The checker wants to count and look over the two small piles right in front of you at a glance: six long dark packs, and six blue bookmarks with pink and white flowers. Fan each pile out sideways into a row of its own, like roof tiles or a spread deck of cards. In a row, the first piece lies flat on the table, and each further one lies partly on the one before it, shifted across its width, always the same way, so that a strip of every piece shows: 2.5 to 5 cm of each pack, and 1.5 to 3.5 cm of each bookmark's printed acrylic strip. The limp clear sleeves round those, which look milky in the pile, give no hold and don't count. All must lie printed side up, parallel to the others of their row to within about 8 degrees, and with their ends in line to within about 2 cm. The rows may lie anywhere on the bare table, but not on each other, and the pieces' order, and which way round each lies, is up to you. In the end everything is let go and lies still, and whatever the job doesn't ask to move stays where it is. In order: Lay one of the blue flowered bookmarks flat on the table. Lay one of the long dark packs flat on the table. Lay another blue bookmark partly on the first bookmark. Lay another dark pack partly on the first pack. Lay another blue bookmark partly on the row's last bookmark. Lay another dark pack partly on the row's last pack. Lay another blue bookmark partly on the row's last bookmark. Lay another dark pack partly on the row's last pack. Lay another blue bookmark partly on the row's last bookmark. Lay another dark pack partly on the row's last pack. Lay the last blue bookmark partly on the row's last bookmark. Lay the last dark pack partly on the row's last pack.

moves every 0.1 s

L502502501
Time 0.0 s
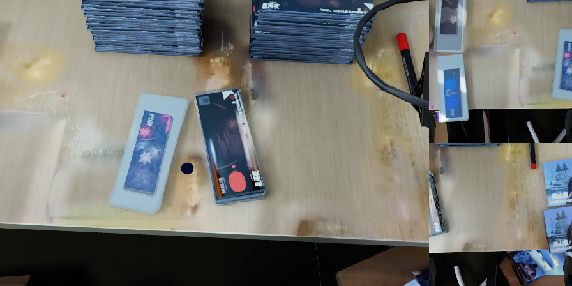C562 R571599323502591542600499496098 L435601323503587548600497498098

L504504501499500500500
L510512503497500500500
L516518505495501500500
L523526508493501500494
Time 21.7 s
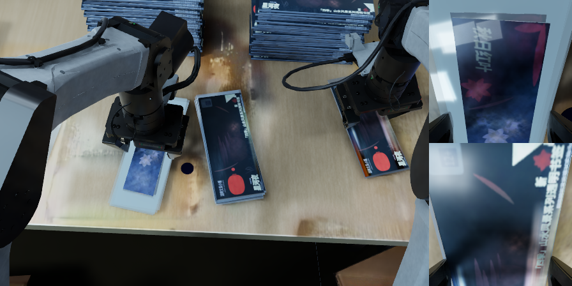C562 R575675359509600495598493521074 L486673336504600499599496488071

R502501499
L500498501
L500498501
L499498501
L500498501
L499498501
L499498501
L499498501
L500498501
L500498501
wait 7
R499500500500500500515 L500499501500501500471
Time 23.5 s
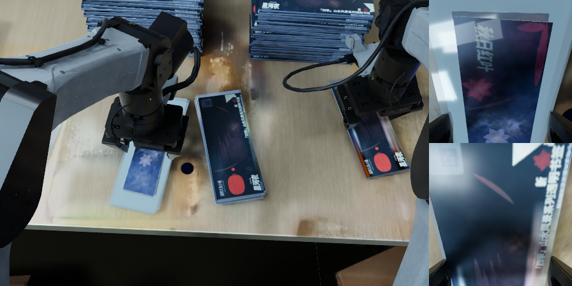C562 R576675359509599495597492521074 L486673336503600499599497488071

R500500500500500500515 L500499501500501500471
R499500500500500500510 L500499501500500500484
L500499501500500500495
L500499501500500500495
L500499501500500500495
L500499501500500500505
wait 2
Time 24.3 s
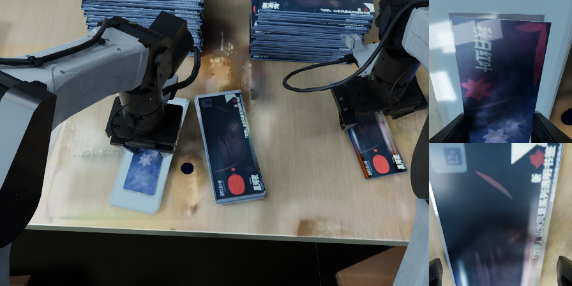C562 R576675359509599495597492521088 L486673336503600499599497488047

hold
hold
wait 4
R500491500 L500493500
R500482500 L500485500
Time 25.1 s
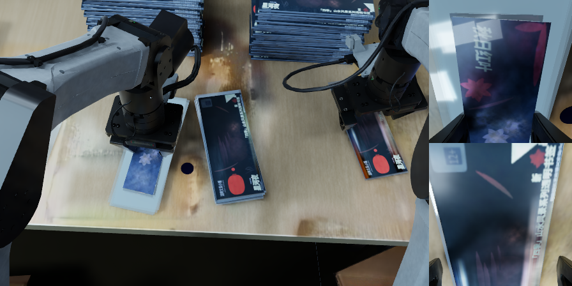C562 R576675359509599494597493521088 L486672337503600499599497488047

R497468500 L493479501
R494454501 L486476502
R494453503 L484480500
R480461497502500501500 L476485502500499501500
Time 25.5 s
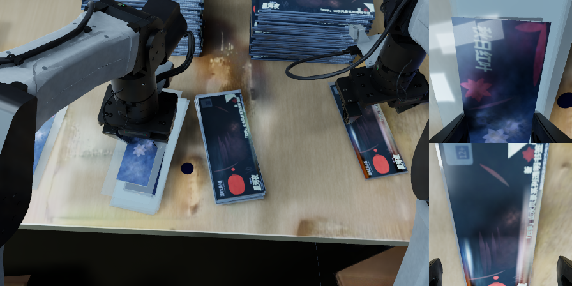C562 R575668359509599493598493521088 L483666338503600500599497488047

R466470493 L471490503
R456477491 L467492503500500502500
R453483490501501502500 L464494504
R454486489501502502500 L462497504500500503500
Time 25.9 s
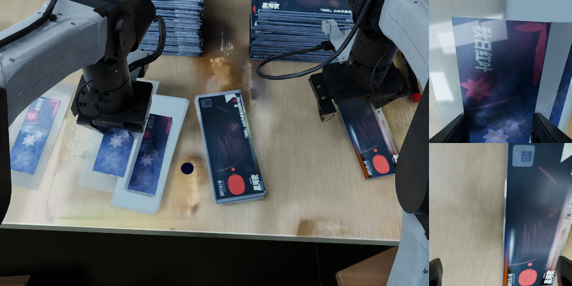C562 R562665357509599492597493524088 L474663340502600501599498490047

R456488489502503503500 L461501502
R468488491502504503500 L470503499
R466487493503504503506 L471504498
R463487494503504503506 L470503499499501502500
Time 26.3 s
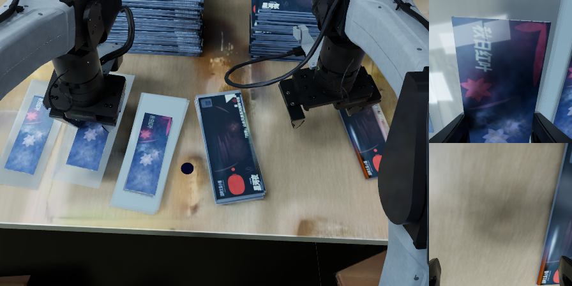C562 R551665354508599491597494523092 L464663342501600501600499490047

R457487492503503503500 L465503500
R464487494503502503500 L471503500
R464487494503503503500 L474503500
R463487493503503503500 L475504500500502501500
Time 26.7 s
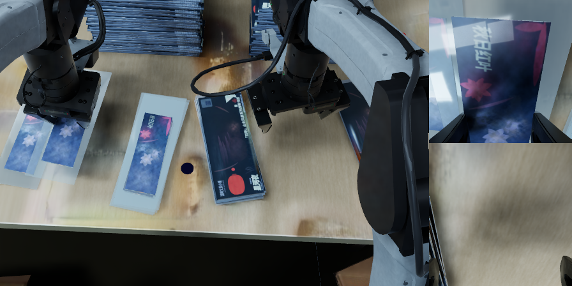C562 R540666352507599491597495524093 L455663344499600500600501491047

R458488492503503503500 L472504501500501501500
R465488493503502503500 L477504500
R464488493503503504500 L482507500
R464489494503504504500 L488509501
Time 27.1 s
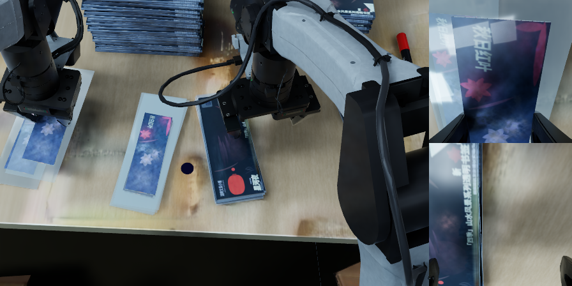C562 R528666349506599491597496524093 L448663344498600500600502491047

R464489495502503504500 L489510501500501501500
R465492496502502504505 L488515500
R469496498502502504505 L489519499
R480497500502503503500 L492519498
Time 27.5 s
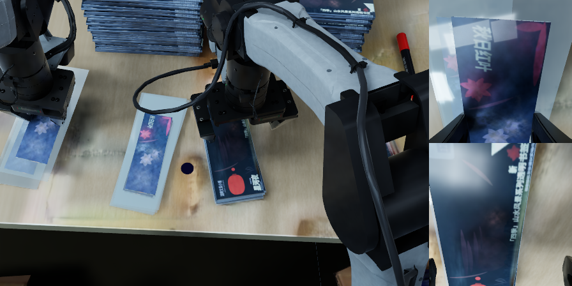C562 R520665346505600492597497524097 L446664345498600502600502490047

R485503502502503502500 L494521498
R488508504502503502500 L495522499
R490511503 L496523498
R492513501 L496523498
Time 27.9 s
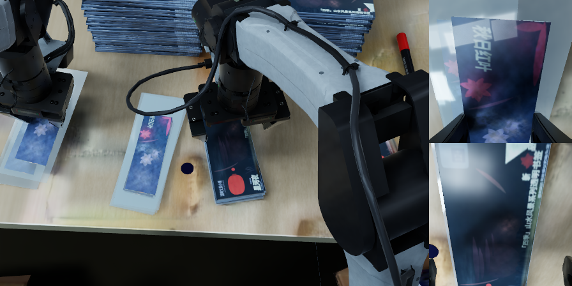C562 R517666347503600494598498522097 L445666346498600502599503490047

R494514500 L497523497
R494512501 L497522496
R494511501 L497521496
R494510501 L497521496
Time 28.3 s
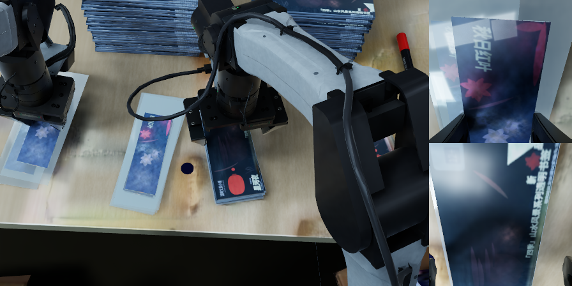C562 R517669347503600494598498521097 L444669346498600503599503490047

R494509500 L497521497
R495509500 L497521496
R495507500 L497519496
R495505500 L497517495
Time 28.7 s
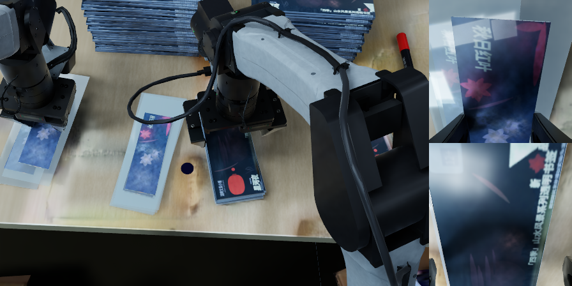C562 R516671347503600494598498521097 L444670346498600503599503490047

R495504500 L497515495
R495503499 L497515495497499500500
R495503499 L497515495497499500500
R496503499 L498513495
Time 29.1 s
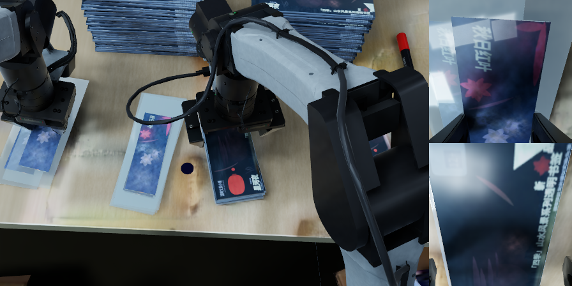C562 R516671347503600494598498521097 L444673345497600501599503490047

R497502499 L499508497
L500502500
hold
hold
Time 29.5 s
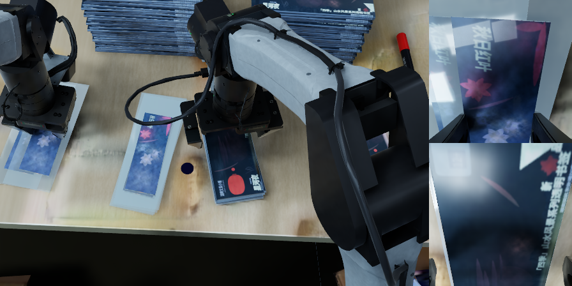C562 R515672347502600494598499521097 L444674345497600500600503490047

hold
hold
R500500500500499500472 L500499500500500500515
R500500500500499500472 L500499500500500500515
R501500500500499500484 L500500500500500500509
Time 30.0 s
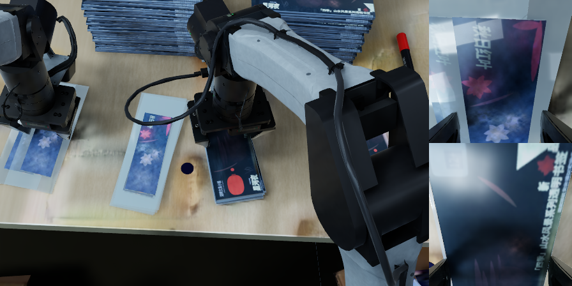C562 R515672347502600494598499521075 L444674345497600500600503490061

R501500500500499500495
R501500500500500500495
R500500500500500500495
R501500500500500500505
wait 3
R500491500 L500492500
R500483500 L500484500
R511473503 L506473499
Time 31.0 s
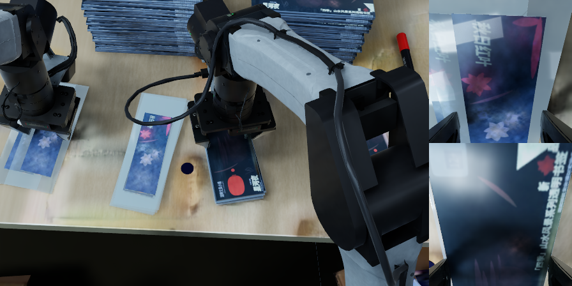C562 R515671346503600493598499521075 L444673344497600499600502490061

R521463506 L513462499
R533467510502499499500 L524465497501501499500
R544473512503499499500 L534470494
R548477512503498499500 L539478491501501498500
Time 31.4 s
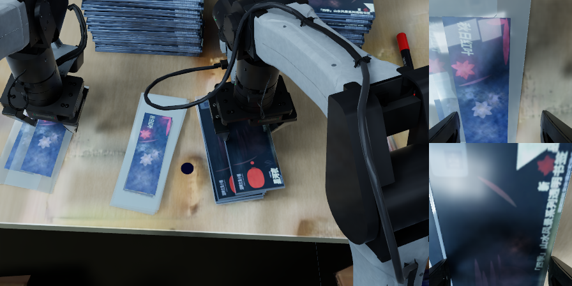C562 R525668349503600491598499520075 L450667344497600499599503489061

R547481511504497498500 L542484491501500497505
R547484510503496498500 L542486492501500497505
R547485509503496497500 L544487492502499496500
R533484508504496498500 L533487494502499496500
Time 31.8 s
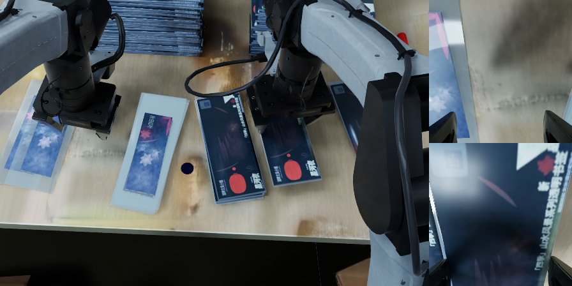C562 R537667351504599490598498520075 L460667341497600498599503486066

R534485508504496497500 L533488495502498496500
R537485509504496497500 L535488495502498496500
R543485511504497497500 L542489494502499496500
R550486513505498497500 L546491493502500495505
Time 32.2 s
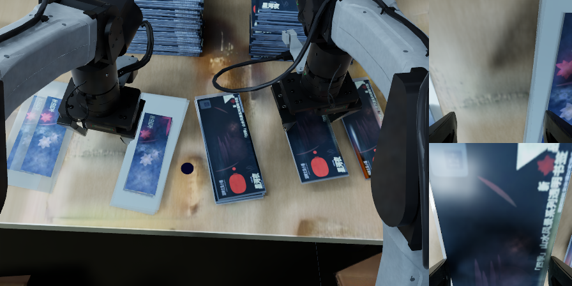C562 R549667353505599490598497521074 L471666339498600499599502485067

R551486514505497496500 L544494493501500495505
R544486515505496497500 L536496495500498496500
R536493515505496497500 L531502497501498496500
R529499514504496497500 L526508497500498497500
